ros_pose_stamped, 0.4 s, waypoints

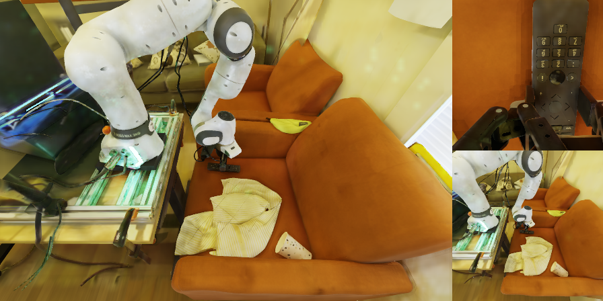R 274 143 36, -8 1 -100, 8 100 1, 44. Camera 317 -475 826, -3 68 -73, 100 1 -3
pose: {position: {x: 0.2735, y: 0.1433, z: 0.0362}, orientation: {x: -0.041, y: -0.998, z: -0.005, w: 0.041}}
gripper: {position: 0.0442}

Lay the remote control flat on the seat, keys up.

pose: {position: {x: 0.2745, y: 0.1380, z: 0.0366}, orientation: {x: -0.040, y: -0.999, z: 0.004, w: 0.034}}
gripper: {position: 0.0246}
